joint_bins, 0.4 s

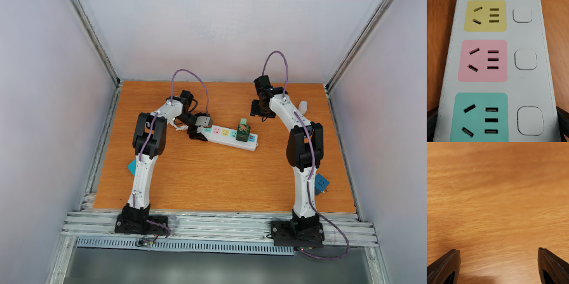R joints 16 130 112 -54 10 22, 505 -186 87, 35 -8 -93, -13 -99 4, 59. L joints -15 142 109 -53 44 86, 434 70 16, -13 -69 -71, -98 21 -2, 78. Camera -137 24 999, 47 1 -88, 4 -100 1

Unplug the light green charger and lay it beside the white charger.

148 139 151 109 137 148 180 128 128 128 128 128 128 170
